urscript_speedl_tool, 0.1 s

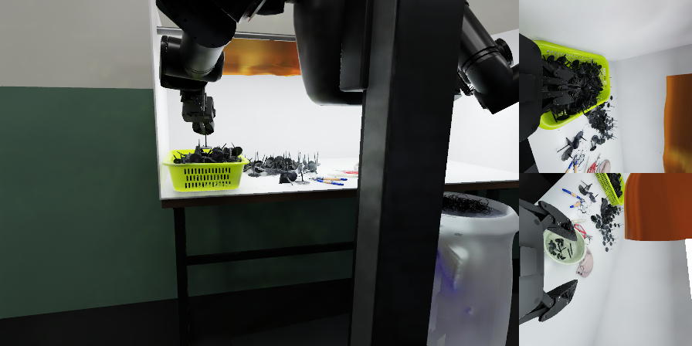R 575 20 1247, -53 57 63, 77 0 64, 92. L -166 69 1020, -1 50 86, 100 0 1, 2. Camera 245, 0 19 98, 100 0 0

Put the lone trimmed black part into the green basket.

speedl(in_tool([0.000, 0.000, 0.000, 0.00, 0.00, 0.00]), a=5) # right
rq_move(0) # right
speedl(in_tool([-0.028, 0.000, 0.010, 0.00, 0.00, 0.00]), a=5) # left
rq_move(255) # left
